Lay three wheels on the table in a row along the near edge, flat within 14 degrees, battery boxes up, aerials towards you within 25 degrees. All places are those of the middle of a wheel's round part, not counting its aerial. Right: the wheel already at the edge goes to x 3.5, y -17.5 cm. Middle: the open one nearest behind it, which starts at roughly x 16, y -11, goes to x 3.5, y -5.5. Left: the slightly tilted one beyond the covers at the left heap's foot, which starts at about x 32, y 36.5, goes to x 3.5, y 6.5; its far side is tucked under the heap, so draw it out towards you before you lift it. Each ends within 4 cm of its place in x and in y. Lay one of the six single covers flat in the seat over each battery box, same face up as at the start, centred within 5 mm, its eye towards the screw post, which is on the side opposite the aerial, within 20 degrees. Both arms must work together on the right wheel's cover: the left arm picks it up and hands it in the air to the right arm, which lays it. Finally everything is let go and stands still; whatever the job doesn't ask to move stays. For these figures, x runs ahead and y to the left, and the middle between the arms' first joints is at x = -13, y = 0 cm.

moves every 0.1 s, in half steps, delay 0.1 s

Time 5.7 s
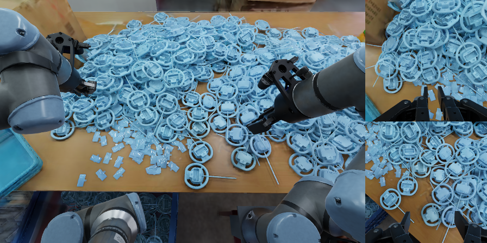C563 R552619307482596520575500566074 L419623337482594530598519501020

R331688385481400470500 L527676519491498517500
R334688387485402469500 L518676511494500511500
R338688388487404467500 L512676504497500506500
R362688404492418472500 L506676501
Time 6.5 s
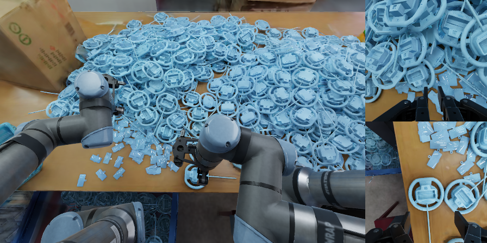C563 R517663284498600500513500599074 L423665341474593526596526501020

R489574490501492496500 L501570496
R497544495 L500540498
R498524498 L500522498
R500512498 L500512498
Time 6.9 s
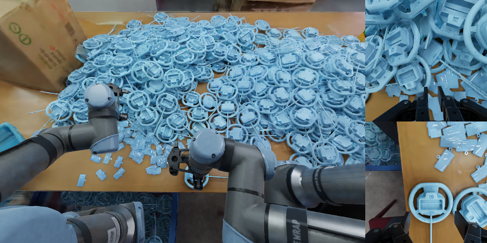C563 R514674282500600500508500600074 L423675340474593526596526501020

R500506498 L500506500
hold
hold
hold
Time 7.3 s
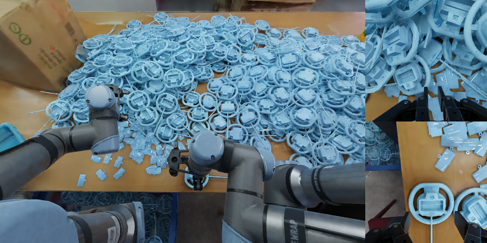C563 R514675282500600500508500600074 L423676340474593526596526501020

hold
L500502502
R500500502 L497502504
R500508502 L492508513
R501514504 L487512520500500502500
R501534504 L484518526
R501550504 L481522529
R501560504 L482528525
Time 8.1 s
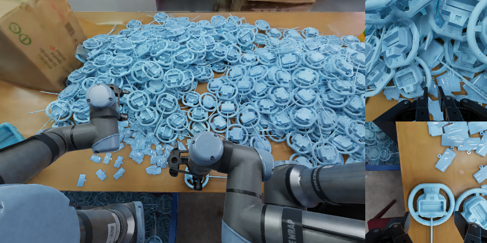C563 R514677282500600500507500600074 L422678342474593526596527501020

R502566502 L482534523
R502556502 L485534518
R502544500 L488534514
R502528500 L490526511
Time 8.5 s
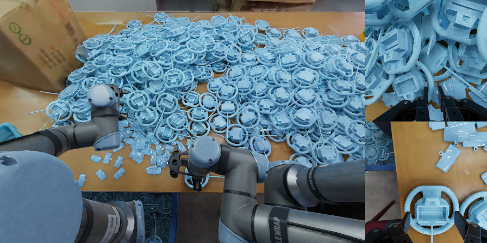C563 R514684282500600500507500600074 L420681345474593525596527501020

R500518500 L493520507
R500510502500500500460 L495512503500500502480
R500504502500500500460 L498508502500500502480
R500502502500500500460 L498504500500500502480
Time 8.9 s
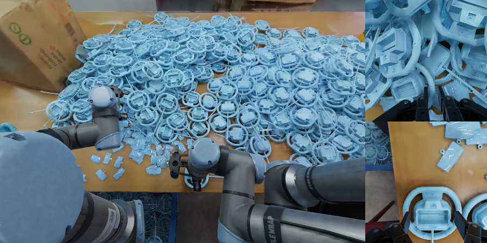C563 R514687282500600500507500600074 L419684346473593526596527501020

hold
R502500500500500500460 L500500500500502500488
R502500500500500500460 L500500500500502500488
R502494500500500500460 L502500500500502500488
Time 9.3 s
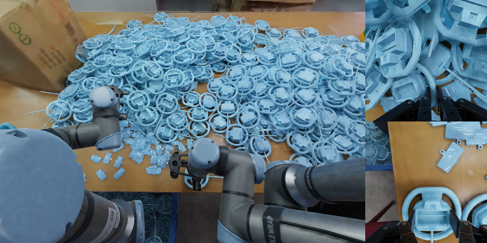C563 R514687282500600500507500600058 L419684346473593526596528501012

R502488500500500500460 L502500500
R502470500 L502500500
R500454502
R498450502
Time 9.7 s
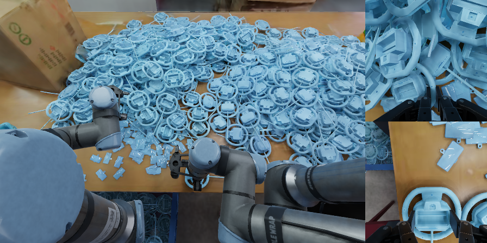C563 R515686282500600500507500600058 L419684346473593526596528500012

R498454502
R498466502
R500478502
R500488502
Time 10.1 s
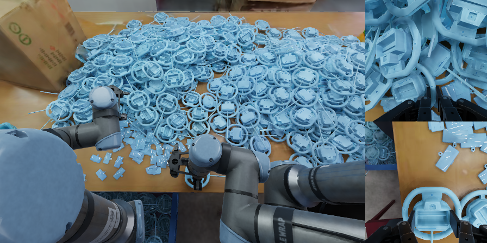C563 R515681282500600500507500600058 L419684346473593526596528500012

R500492500
R500496500
hold
hold
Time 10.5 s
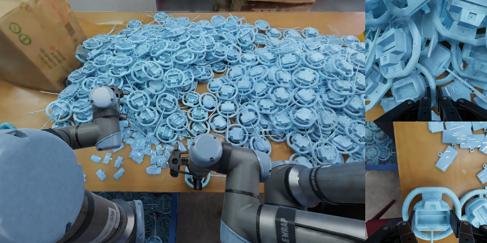C563 R515680282500600500507500600058 L419684346473593526596528500012

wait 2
R500498502500506500490 L503500496
R498498502500510500490 L503500492
R500498500500536500490 L508500479
R502498500500562500490 L514500466
R519500495500592500490 L521500449
R534500491500616502490 L525500437
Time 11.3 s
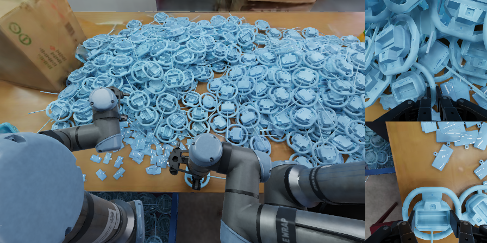C563 R515680282500600500520500598058 L420684344473593526596528500012

R561500486500632502490 L528500430
R583502479500642500490 L529500424
R597502476498646500490 L531498422
R606502473498648500490 L530498420
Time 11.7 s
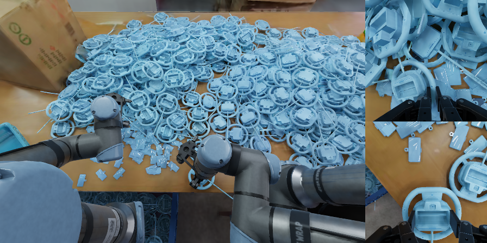C563 R521679281500600501566500575058 L423684336473593526596528500011

R608502471498640500490 L530496420
R610502472500632500490 L530494418
R595506475500602500490 L530490418
R581510479500574500490 L530488418
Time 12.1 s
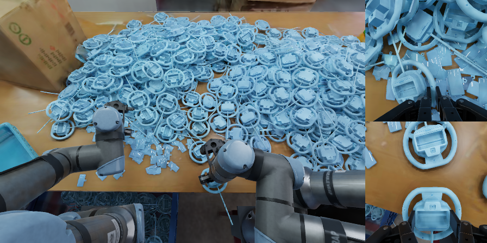C563 R533679277500600500597500526058 L427684327473593526596528500011

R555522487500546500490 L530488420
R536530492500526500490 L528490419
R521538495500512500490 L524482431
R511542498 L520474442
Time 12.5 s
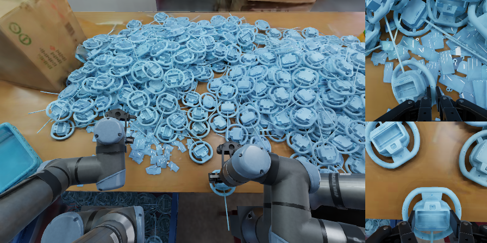C563 R541681275500600500600500502058 L431682317473593526596528500011

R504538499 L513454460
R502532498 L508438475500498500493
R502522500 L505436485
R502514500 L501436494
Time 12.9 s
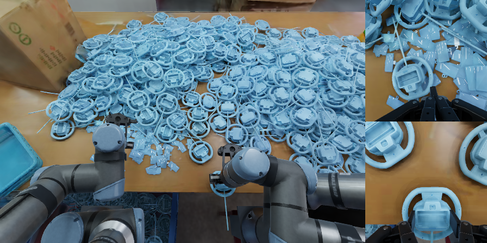C563 R542685275500600500600500500058 L433678312473593526596528500000

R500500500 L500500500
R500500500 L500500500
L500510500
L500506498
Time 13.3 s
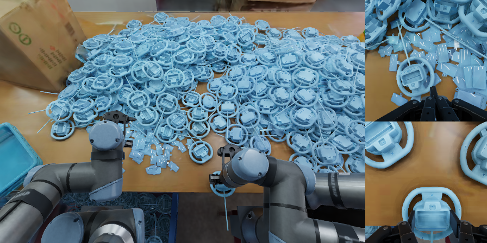C563 R542686275500600500600500500058 L433674311473593526596528500000

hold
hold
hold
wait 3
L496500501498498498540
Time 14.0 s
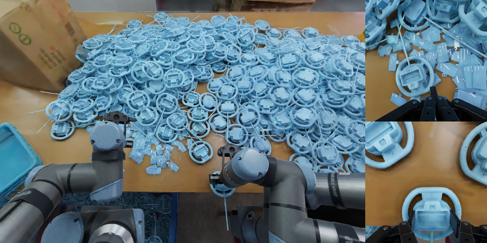C563 R542686275500600500600500500058 L433675311473593526596528501000

R502502500 L491500503496496497540
R502504500 L476498508488486488540
R502506500 L463494516483478479540
R502506500 L443492523475464467540
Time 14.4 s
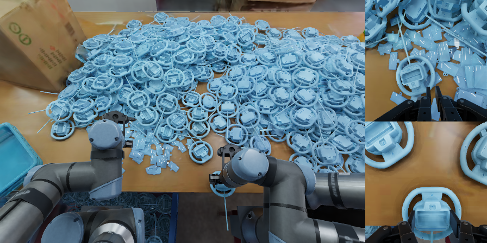C563 R542686275500600500600500500058 L432675311474594523596526502020

R504506501 L430490529470454459540
R504504501500500500518 L426490530471450455535
R504502501500500500518 L426488530473450453535
R502502500500502500518 L441490523480460462526
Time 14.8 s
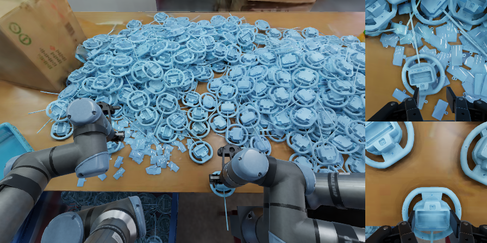C563 R542686275500600500600500500058 L425674314486599509598513516056

R502502500500502500518 L456492519485470471512
R502502500500502500517 L472494512491480482500
L485496508496488489500
L491496505499494494500
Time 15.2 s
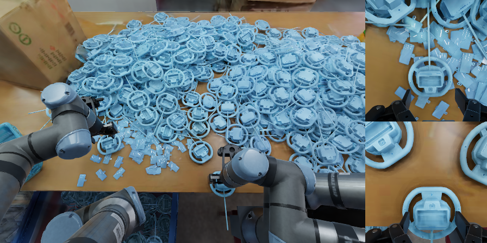C563 R542686275499600500600501500076 L419674316498600500596502529075

L495498503
L497498504
L497498504
L497498504
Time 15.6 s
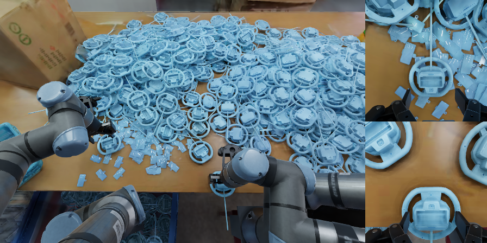C563 R542687275500600500600500500076 L418673316500600500595500531075

L497498504
L499498504
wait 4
L500502502
L500506502
L500524500
L498540500
L500562498
L500576498
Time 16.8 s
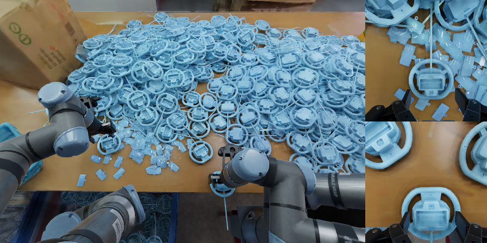C563 R542687275499600500600501500076 L418675317500600500595500531075

L501572496
L501566496
L501546496
L501530496
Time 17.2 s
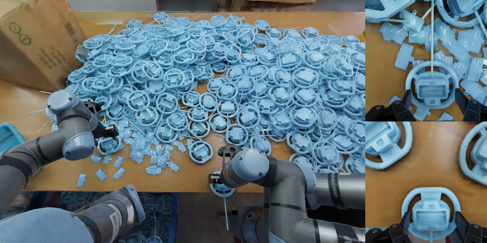C563 R542687275499600500600501500076 L418684317500600500595500531075

L500518498500498500460
L500510498500498500460
L500506498498498500460
L500504498
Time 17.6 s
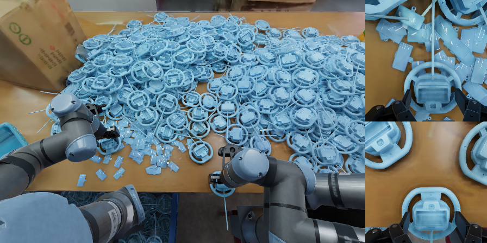C563 R542687275500600500600500500076 L418686317500600500595500532069

L500502498498500500460
L501502496500500500460
L501498496500500500460
L501494496500500500460
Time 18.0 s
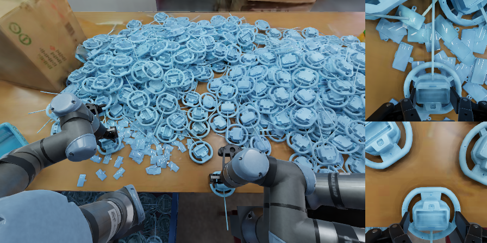C563 R542687275500600500600500500076 L418686317500600500595500532058

L501486494
L501480494
L505482481
L509484469
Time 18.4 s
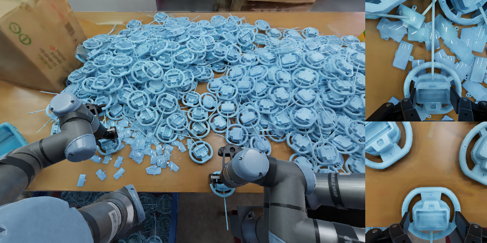C563 R542687275500600500600500500076 L418685316500600500595500532058

L517490446
L525496425
L527486421
L527478421
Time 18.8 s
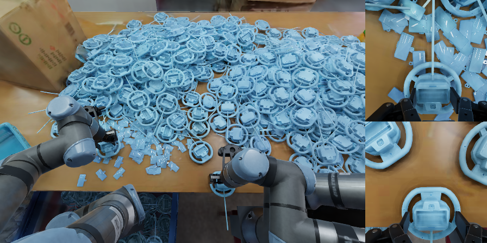C563 R542687275500600500600500500076 L420683311500600500595500532058

L520462440
L515452458
L509454473
L505462485
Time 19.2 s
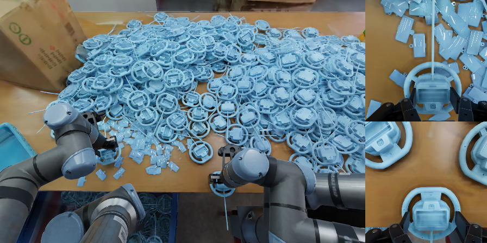C563 R542687275500600500600500500076 L422679304500600500595500532058

L501472492
L501484496
L500492498
L500496500
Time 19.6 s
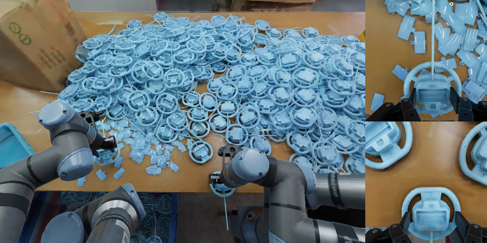C563 R542687275499600500600501500076 L423676303500600500595500532058

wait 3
R500494500 L505500497
R500488500 L509500493
R500462500 L531500485500494500490
R500436500 L553500474500490500490
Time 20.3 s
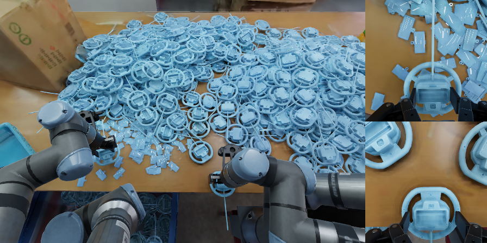C563 R542686275500600500600500500076 L423675303500600500595500532058

R498414500 L580502460500460500490
R498400502500504500500 L599502452498434500490
R492414511500526500500 L612502446498400500490
R487432520500548500500 L619502441498374500490
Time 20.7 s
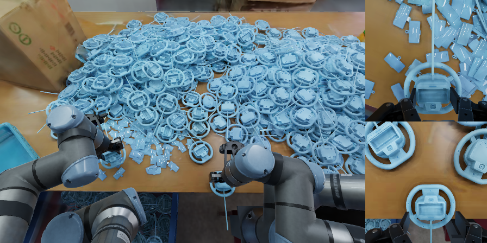C563 R542677275500600500600500499076 L431675299500600500589500545058

R478456537500582500500 L624502439500356500490
R469474550500610500500 L626502438500344502490
R464486559500632500500 L630502434500334502490
R459494566500646500500 L637502431500324502490
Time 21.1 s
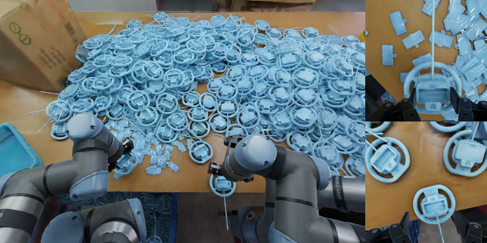C563 R540671279500600500596500470076 L444675293500600500558500581058

R456498568500654500500 L639502430500318500490
R467500553500618500500 L620502439500344500490
R467500555500620500500 L628502436500332500490
R464500557500622500500 L637500433500322500490
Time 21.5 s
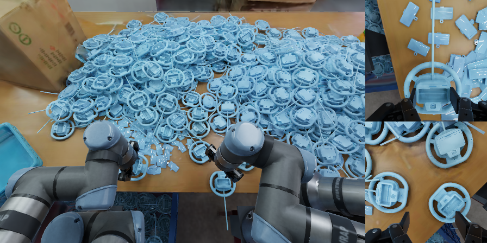C563 R535670286500600500563500422076 L455675288500600500512500599058

R461500563500636500500 L644500429500312500490
R457500566500646500500 L646500429500300500490
R456500570500654500500 L646500429500290500490
R454502569500656500500 L628502436500282500490
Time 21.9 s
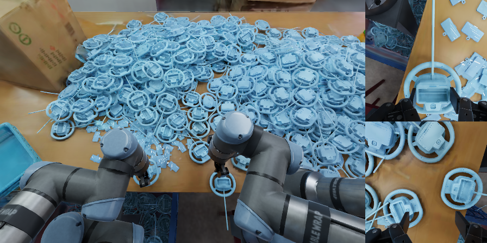C563 R530670293500600500514500401076 L466675283500600500462500593058

R454502571500658500500 L611502443500274500490
R456510570500652500500 L591512452500288500490
R459518566500648500500 L571520461500302500490
R467526555500620500500 L556532469500334500490
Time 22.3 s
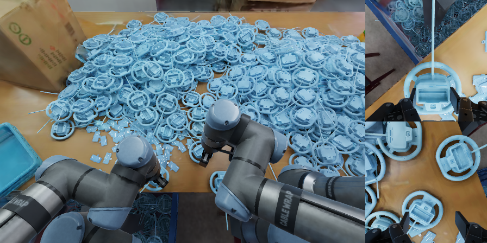C563 R525671301500600500451500413076 L475675278500600500420500560058

R472532544500594500500 L542544477500366500490
R483526530500562500500 L529554483500400500490
R489520518500536500500 L518562487500434500490
R494512509500520500500 L510558491500464500490
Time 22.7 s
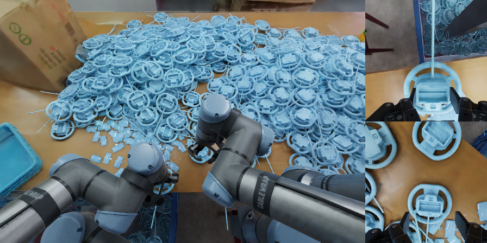C563 R522674307500600500420500441076 L481679276500600500401500511058

R497506506500510500500 L503552494500482500490
R500502502 L501538496500492500490
L498526498
L498516498500498500518
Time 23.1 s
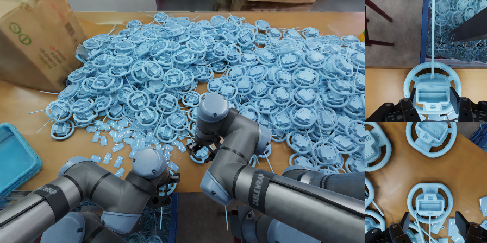C563 R521675307500600500416500446076 L481685275500600500400500499058

L498508498500498500518
L498506498500500500518
L498504498500500500518
L500502498500500500517
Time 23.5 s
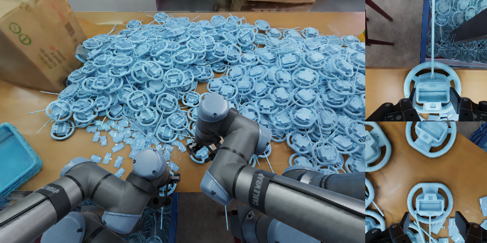C563 R521675307500600500416500446076 L481686275500600500400500499067

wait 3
L498498498
L498492500
R500508500 L498474500
R500516500 L498456500
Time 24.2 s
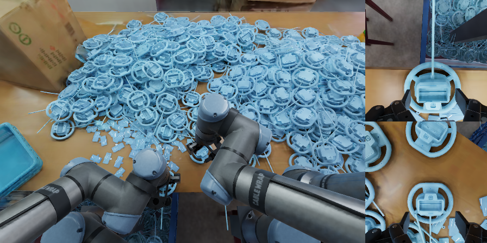C563 R521675307500600500416500446076 L481686275500600500400500499076

R500536500 L500440502
R502554498 L500432500
R502564498 L483434503500506500500
R502570498 L467440505500512500500
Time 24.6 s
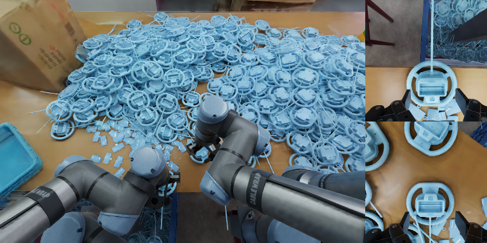C563 R521678308500600500416500446076 L481680275500600500400500499076

R502558498 L417454511500532500500
R502546498 L372466515500548500500
R502530498 L331490519500566500476
R502518498 L352504512500556502476
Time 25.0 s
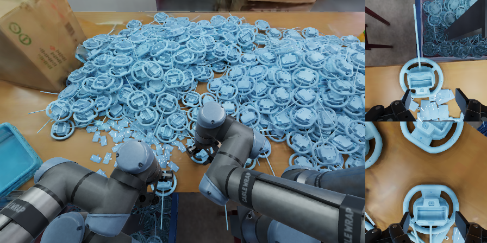C563 R521685308500600500416500446076 L473674277500600500400500510076

R502512498 L340518514500562502476
R502508498 L375522510500548502490
R502504498500502500460 L358538513500554500488
R502502498500502500460 L389536508498542500500
